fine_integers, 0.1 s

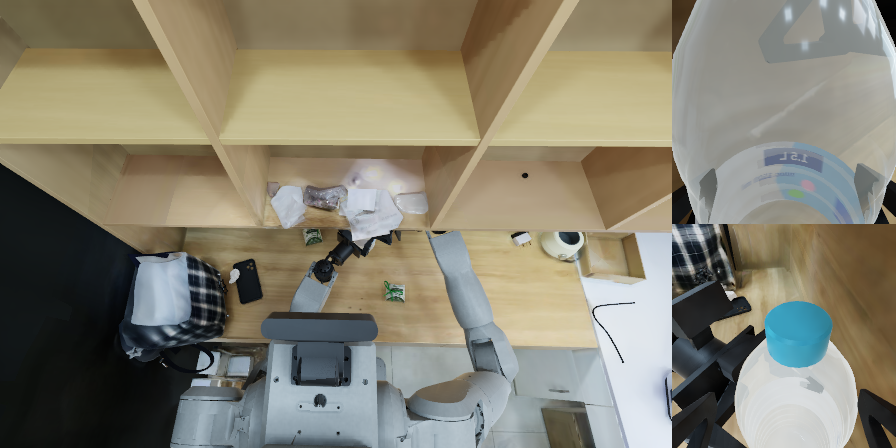R 553 -127 270, 12 93 -34, 99 -13 0, 89. L 562 -106 202, 75 -66 -1, -66 -75 -1, 83. Camera 76 -32 1280, 42 3 -91, 3 -100 -1
55323,-12739,27016,-15740,-13808,-11035,8885,56231,-10557,20162,18151,-6890,17962,8333

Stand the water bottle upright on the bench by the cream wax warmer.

55647,-10986,26480,-15754,-13808,-11162,8885,56243,-10539,20161,18156,-6883,17967,4978
